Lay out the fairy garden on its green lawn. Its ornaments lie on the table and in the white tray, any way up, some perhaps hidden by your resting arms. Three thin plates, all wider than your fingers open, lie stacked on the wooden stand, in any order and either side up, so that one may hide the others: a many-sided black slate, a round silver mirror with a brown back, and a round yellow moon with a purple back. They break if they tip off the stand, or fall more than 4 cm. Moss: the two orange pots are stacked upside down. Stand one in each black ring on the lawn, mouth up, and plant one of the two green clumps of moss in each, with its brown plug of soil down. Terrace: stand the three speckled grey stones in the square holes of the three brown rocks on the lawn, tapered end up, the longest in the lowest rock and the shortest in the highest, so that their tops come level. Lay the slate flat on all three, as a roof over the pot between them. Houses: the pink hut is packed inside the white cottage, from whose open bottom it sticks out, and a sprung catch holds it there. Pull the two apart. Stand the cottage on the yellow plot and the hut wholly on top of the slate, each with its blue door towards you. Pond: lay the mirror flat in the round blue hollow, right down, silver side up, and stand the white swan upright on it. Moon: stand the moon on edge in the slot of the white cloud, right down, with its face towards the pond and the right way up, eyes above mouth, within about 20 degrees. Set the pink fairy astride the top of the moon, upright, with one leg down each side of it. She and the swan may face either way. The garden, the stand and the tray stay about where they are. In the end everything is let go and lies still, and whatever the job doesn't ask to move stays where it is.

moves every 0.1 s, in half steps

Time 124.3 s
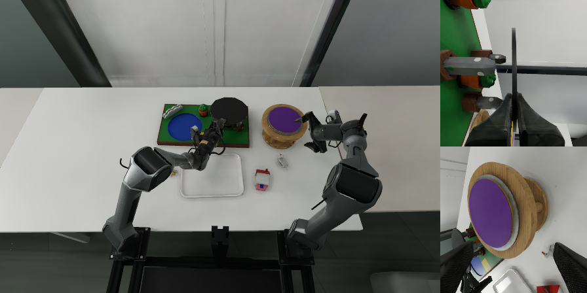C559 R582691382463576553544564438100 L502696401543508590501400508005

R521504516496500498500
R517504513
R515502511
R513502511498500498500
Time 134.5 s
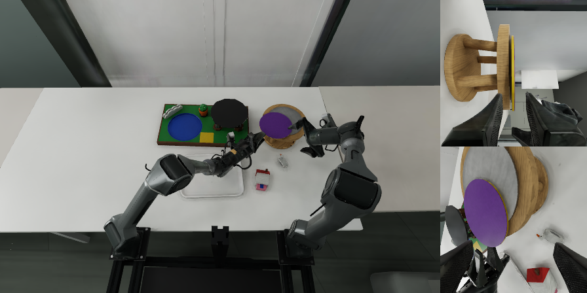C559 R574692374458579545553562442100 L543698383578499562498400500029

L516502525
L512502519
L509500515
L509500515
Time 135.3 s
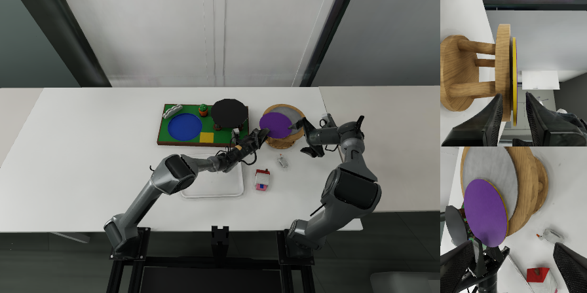C559 R574692374458579545553562442100 L548699388578499562498400501029

L501500508
L496500504
L496500504
L496498502
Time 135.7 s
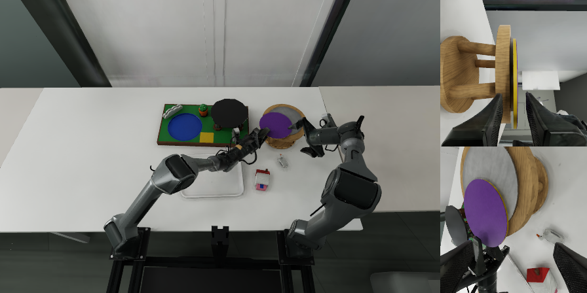C559 R574692374458579545553562442100 L548699388578499563498400501029

L498498502
hold
hold
L500498500500502500471
L500500500500502500471
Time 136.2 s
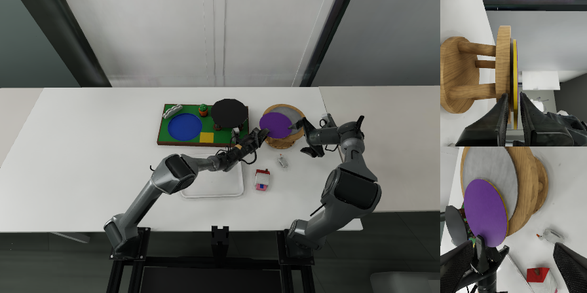C559 R574692374458579545553562442100 L548699389578499562498400501010

L500500500500502500486
hold
hold
hold
R499498494501498494500 L500498498
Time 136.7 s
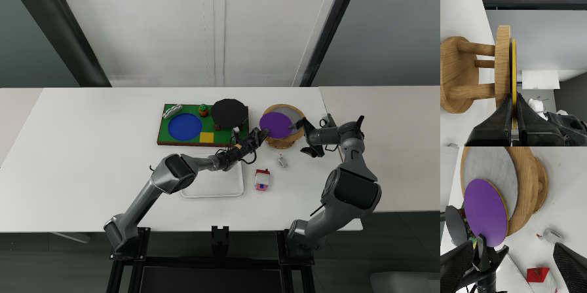C559 R574692374458579545553562442100 L548699389578499562498400501005

R501494488503496490500 L500496498
R502488480506494479500 L500486500500500498496
R502488472510492473500 L500476500
R501488468511490469500 L498460498502500500496
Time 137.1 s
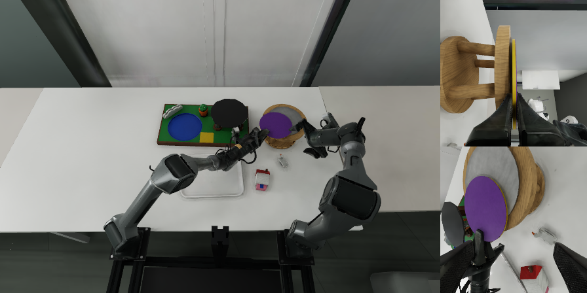C559 R575688370464581547561558447100 L548698389578500562499400501005

R503488468513490469500 L496444496
R505488467513490467500 L487428489511500507496
R505486469513488467500 L480420482517502513496
R505486469513488467500 L470422475526502522496
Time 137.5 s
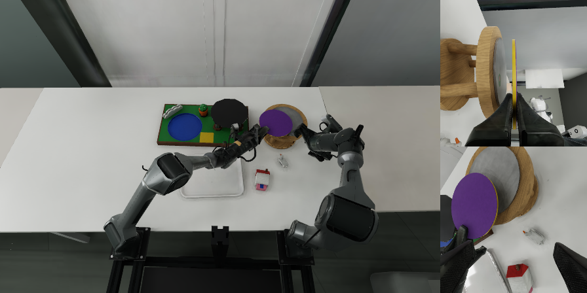C559 R576685365475582551572551453100 L547692387579503562503400500005

R505486469513488467500 L461430469533504529496
R505486469513490465500 L455436464537504533496
R506486471513490465500 L455440462537504535496
R508484471513490467500 L455440462539504535496
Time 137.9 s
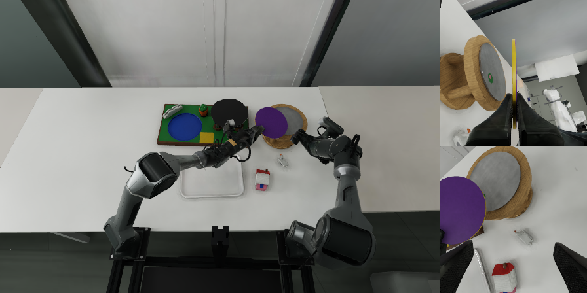C559 R576682360487582556584540462100 L540684382579508560521404484005

R508484471513490467500 L455440462539506535496
R508484471513490467500 L455440464539506533496
R506484471513490467500 L455442464537506533496
R508484471513492467500 L455442462537504535496
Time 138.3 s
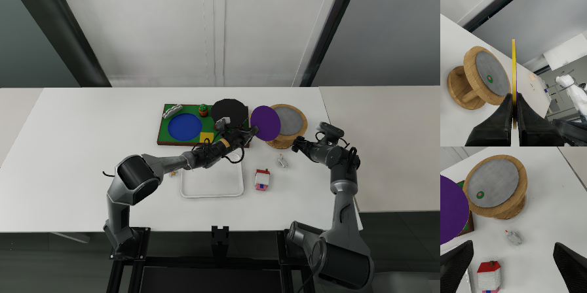C559 R577678354499579562593524471100 L532675375580513559541417463005

R508482471513492467500 L453444462537504535496
R508484475513492469500 L457446464535504533496
R506486479512492473500 L463452467530504527496
R505488484510494479500 L470458473526504522496
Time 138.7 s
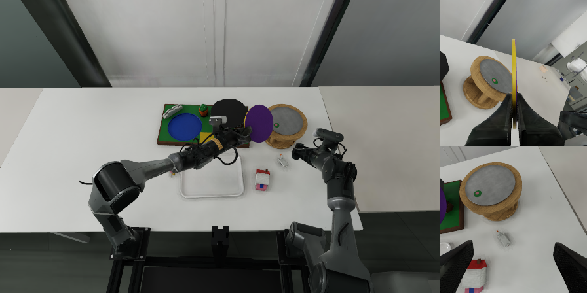C559 R578675349508574566596511475100 L526669370578518559553432450005

R503492492507496487500 L480470482517502513496
R501494494507496489500 L485474485515502511496
R500496496507496489500 L485474485515502509496
R500496496507496489500 L485474485513502509496
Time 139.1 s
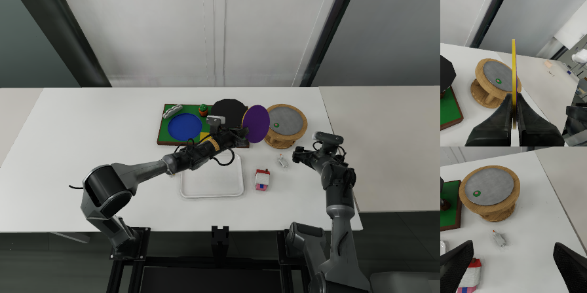C559 R579673347512571569597504478100 L522667367577520560559442444005

R502496498505496490500 L487472485513502507496
R502496498505496490500 L487474487512502505496
R500496498505496492500 L487474487512502505496
R500496496505496492500 L487474487510502505496
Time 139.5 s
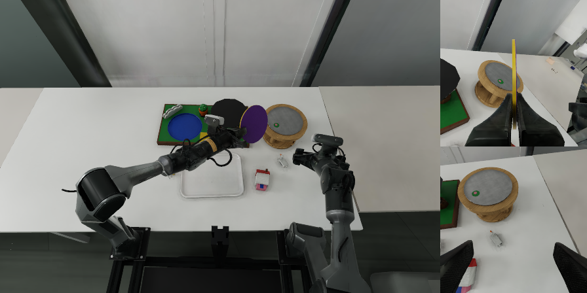C559 R579672345515569570598500480100 L520665366577521560561448440005

R500498500505498494500 L491476489508500503496
L495480492506500501496
R498502504 L499484494
R498502504 L499486494
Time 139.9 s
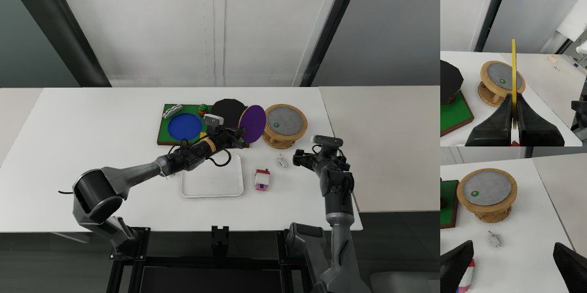C559 R579672345516568571598498480100 L519664365576523561563451439005

R496502504 L501484494
R498500504 L501482494504502496496
L502484496
L502488496
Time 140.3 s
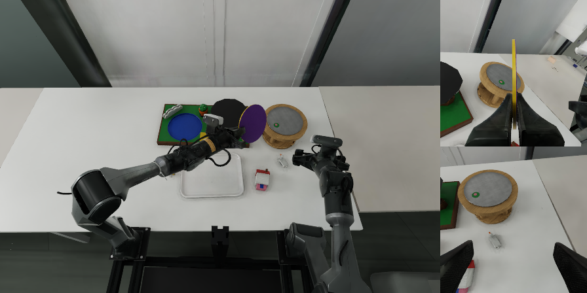C559 R579672345516567572598498480100 L519663365577522561562451439005

L502492498
L502496498
hold
hold
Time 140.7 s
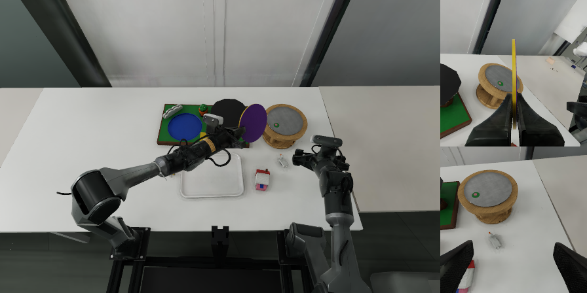C559 R579672345516567572598498480100 L519662365577520560562451438005

hold
L502500502492496497496
L502502504485494493496
L505504506473490488496
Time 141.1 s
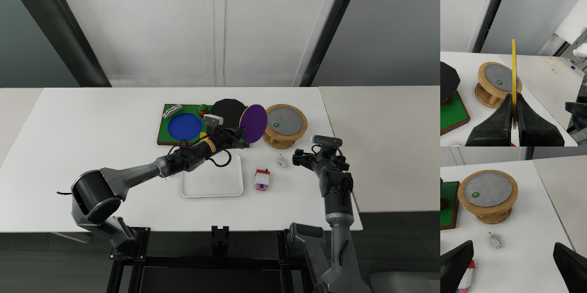C559 R579672345516567572598498480100 L520663364577521561561448441005

L507504509464488483496
L509504511458486482496
L509508511456484480496
L511514511454484482496
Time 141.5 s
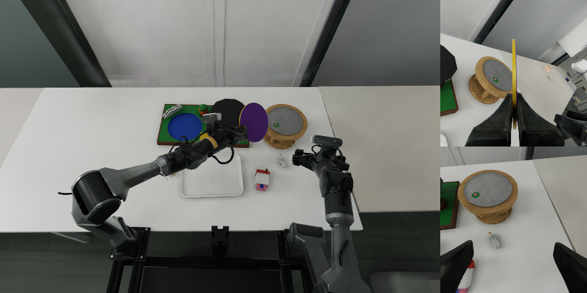C559 R579672345516567572598498480100 L520661366575525562558430458005

L511520511452486482496
L511522511452486482496
L513522511452486482496
L511520511454486484496
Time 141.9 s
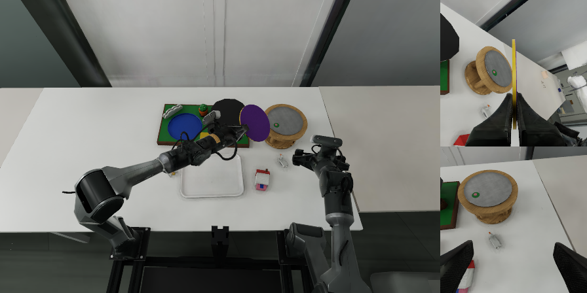C559 R579672345516567572598498480100 L522662367573530561552418478005

L511518511454486482496
L511520511454486482496
L511520511454486482496
L511520511452488482496
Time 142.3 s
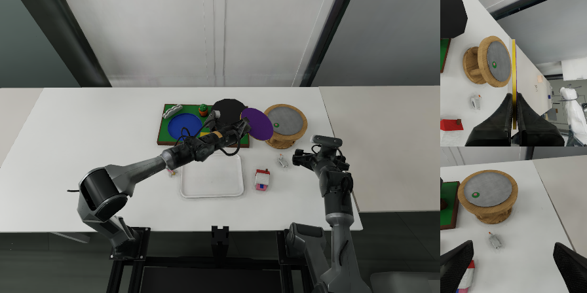C559 R579672345516567572598498480100 L524663368572537558542409506005

L509520511452488482496
L509518511452488480496
L511518509454488480496
L511518509454488482496
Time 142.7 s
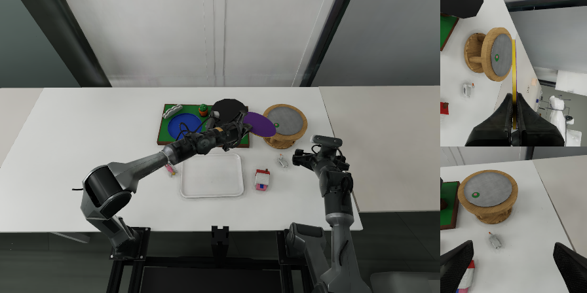C559 R579672345516567572598498480100 L525664369573542554529409530005

L511518509452488482496
L511518509452488480496
L511518509454490480496
L513518507452490480496
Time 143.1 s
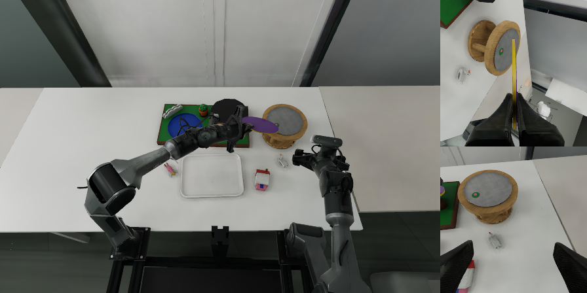C559 R579672345516567572598498480100 L526665370574545549516417553005

L513518507452492480496
L512518505452492480496
L512516505452492480496
L512516505452492480496
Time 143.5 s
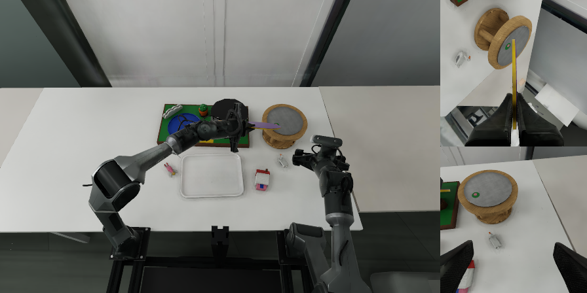C559 R579672345516567572598498480100 L527667372577548543503431572005

L512514505452494480496
L512514505452494480496
L512514505452494480496
L514514503450494480496
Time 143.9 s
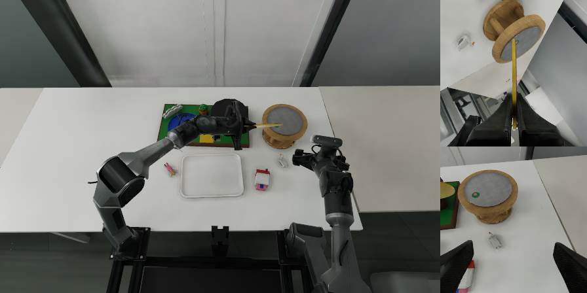C559 R579672345516567572598498480100 L528668373580548537493447585005

L514512501450496478496
L514512501450496478496
L514510501452498478496
L514510501452498478496
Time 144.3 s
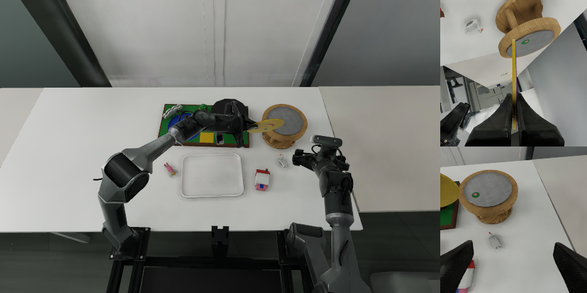C559 R579672345516567572598498480100 L530669374583547529484471594005

L514508501450498476496
L510506499464500483496
L508504497479502490496
L506504495490504495496
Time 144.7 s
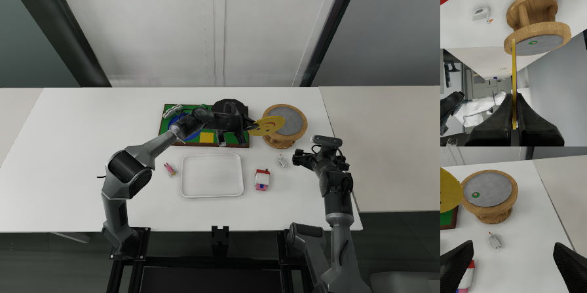C559 R579672345516567572598498480100 L531670375587544524479490597005

L506502495492506497496
L504504496492504497496
L504504496494504497496
L504504496496504498496
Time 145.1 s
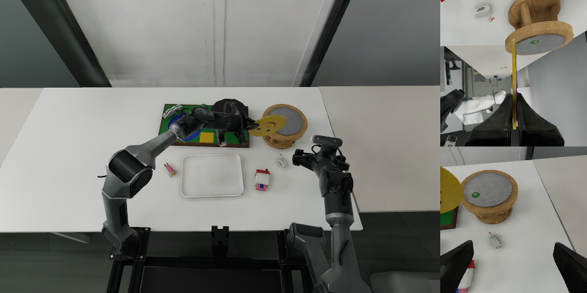C559 R579672345516567572598498480100 L531670375587543522479492598005

L502504498
hold
hold
hold
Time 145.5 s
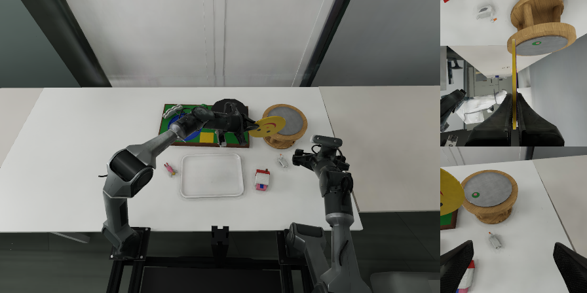C559 R579672345516567572598498480100 L531671374588544521480494598005

hold
R490502503497502508500 L496502498
R482504506493504515500 L490506499502502502496
R468506507488510527500 L480512498506504503496
R459508512483514536500 L471518494506504503496
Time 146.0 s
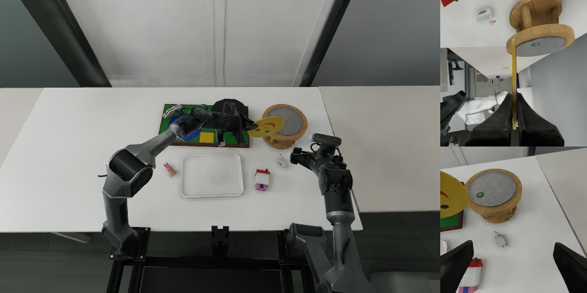C559 R576672346512570570597505478100 L530672375587544520481492598005

R453512512480516542500 L467518491508506503496
R449512512478516544500 L465512489510506503496
R447512513478516544500 L465508489512506503496
R445512511478516544500 L467508489512506503496
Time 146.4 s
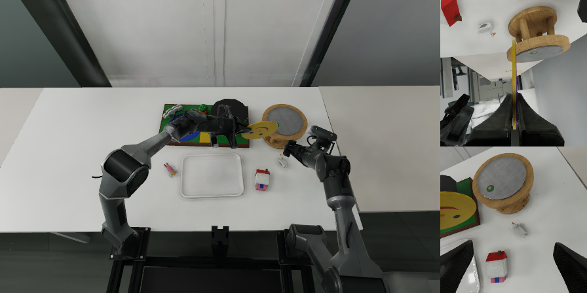C559 R568674348500579561591525468100 L524676374587545520485487598005

R445512511478516544460 L467508489510508503496
R445512511476516546460 L467510489510508503496
R445512513476516546460 L465510489510508503496
R443510513478514546460 L465510489510506503496
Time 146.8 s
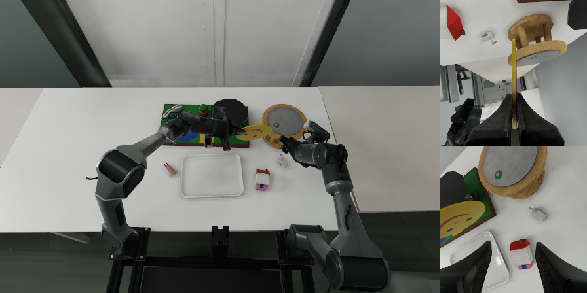C559 R559676350484585551580541456046 L519678374587546519488481598005

R445510513478516544471 L467510489510506503496
R447508513478516544488 L467510487510508503496
R447508513478516544500 L467512487510508503496
R447508513478516546500 L467512487510508503496
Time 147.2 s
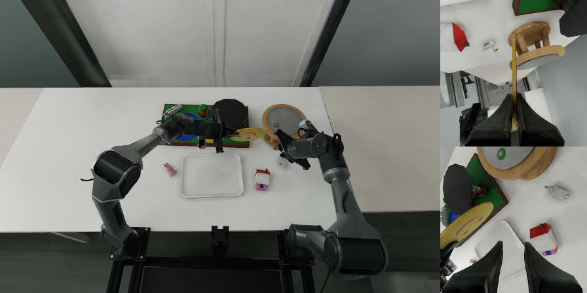C559 R550678353468584543564553444026 L514681373586547519492476597005

R447508513476516546500 L467512487510508503496
R447506513476516546500 L467512487510508503496
R447506513478516544500 L467512487510508501496
R447506513478516544500 L469512487510508501496
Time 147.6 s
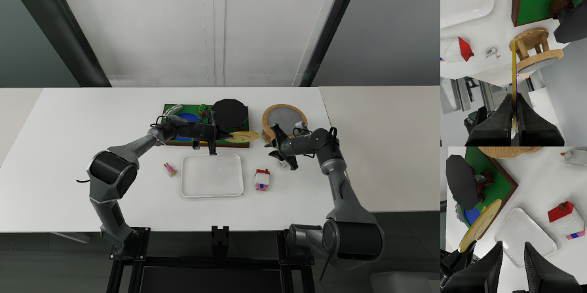C559 R542679355452579537544559432026 L508684373586547518496471596005

R445506513478514546500 L469512487510508503496
R445510513476514546500 L469510485510508503496
R445510511476514546500 L467512485510508503496
R447510511476516546500 L467512485510508503496
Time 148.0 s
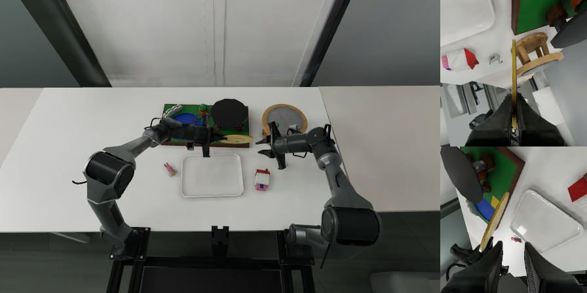C559 R534680357438571534526559424026 L504686372586548518499466594005

R445510511476516546500 L469512485508508503496
R445510513476516546500 L469512485508508503496
R445510515478514544500 L469512485510508501496
R445508515480514542500 L469514485510508503496
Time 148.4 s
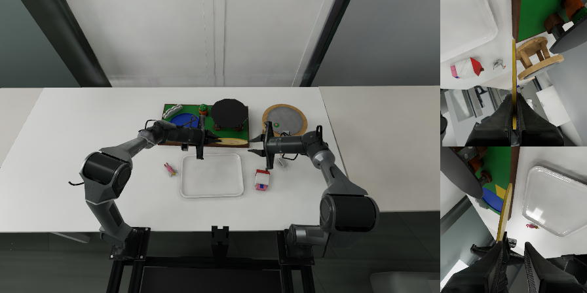C559 R525682360425557533501552415026 L498689371585549517504461592005

R445512517483510536500 L471512484510508503496
R447516517486508527500 L473510484508508501496
R463512513491504517500 L483506485506508501496
R469514511495502508500 L489502487504506500496
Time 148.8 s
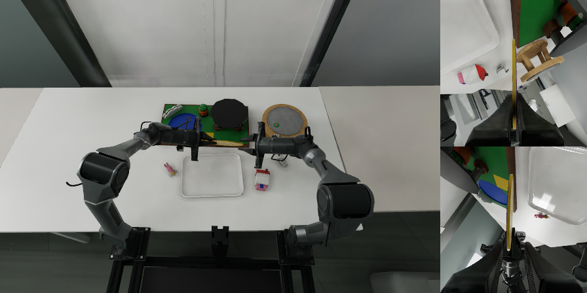C559 R518684362419549533491546412026 L494691371585549517506457590005

R471516509 L493500487
R471516511 L495502486
R477512508 L497500486
R481510508 L497498486
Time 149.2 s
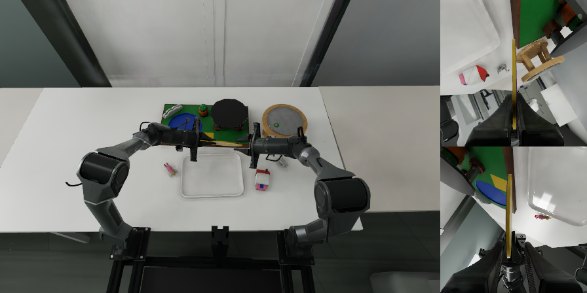C559 R514687363419549533491545411026 L493692371585549517507456590005

R483506508 L499498488
R483506508 L499498488
R481506508 L499498488
R481504510 L499498490
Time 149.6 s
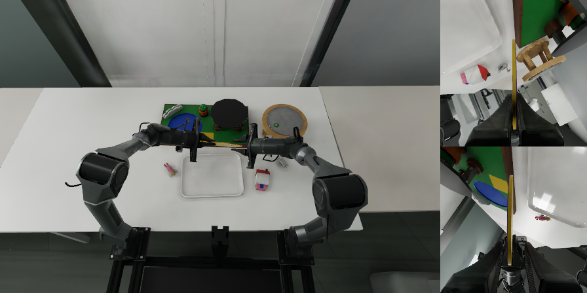C559 R512689364419549533490544411026 L493692370586549516508457590005

R485502507 L499498494
R491500507
R492498505
R494498505
